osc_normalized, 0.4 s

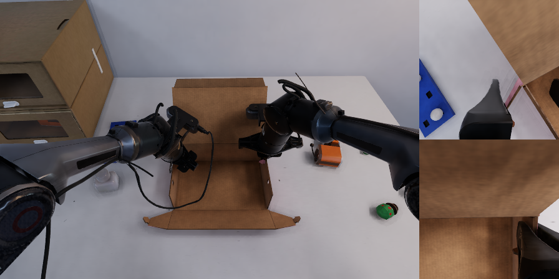R 404 -106 62, 30 -1 -95, -1 -100 0, 5. L 415 124 49, 47 -1 -88, -52 -81 -27, 63. Camera 10 31 575, 65 1 -76, -1 -100 -1

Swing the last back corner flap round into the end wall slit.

[0.000, 0.001, 0.002, -0.004, 0.000, 0.014, 0.96, -0.029, 0.000, 0.029, -0.115, 0.100, 0.249, 0.21]
